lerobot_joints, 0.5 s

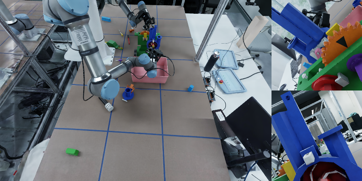R joints 42 -65 88 -152 244 237, 514 -101 209, 3 100 1, 89 -3 -45, 20. L joints -39 -110 -85 -188 -103 31, 505 146 234, 37 -86 -34, -65 1 -76, 45. Camera 420 -1132 1012, -3 57 -82, 100 5 0
{"right_j1.pos": 41.5, "right_j2.pos": -64.8, "right_j3.pos": 88.4, "right_j4.pos": -151.9, "right_j5.pos": 244.5, "right_j6.pos": 236.8, "right_grip.pos": 23, "left_j1.pos": -39.0, "left_j2.pos": -110.5, "left_j3.pos": -84.8, "left_j4.pos": -188.1, "left_j5.pos": -102.8, "left_j6.pos": 30.8, "left_grip.pos": 51}

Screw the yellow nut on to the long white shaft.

{"right_j1.pos": 41.5, "right_j2.pos": -65.0, "right_j3.pos": 88.7, "right_j4.pos": -152.0, "right_j5.pos": 244.4, "right_j6.pos": 236.4, "right_grip.pos": 51, "left_j1.pos": -39.0, "left_j2.pos": -110.5, "left_j3.pos": -84.8, "left_j4.pos": -188.1, "left_j5.pos": -102.8, "left_j6.pos": 30.8, "left_grip.pos": 52}
